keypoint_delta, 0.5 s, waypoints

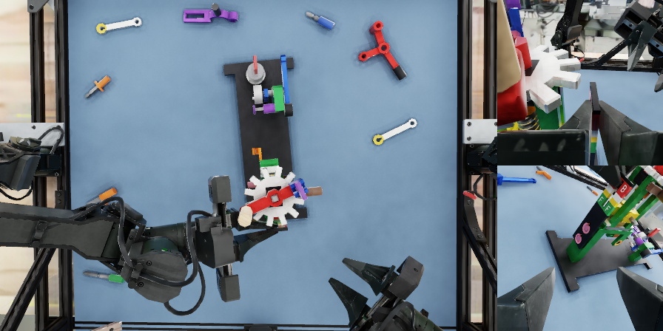R 146 548 -199, -75 40 52, 31 -49 82, 49. L 18 512 -114, 96 26 8, 9 -1 -100, 5. Camera 697, -3 100 -2, 100 3 0

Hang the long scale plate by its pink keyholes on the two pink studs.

R500500500499502496501498504 L500500504499501505500501495
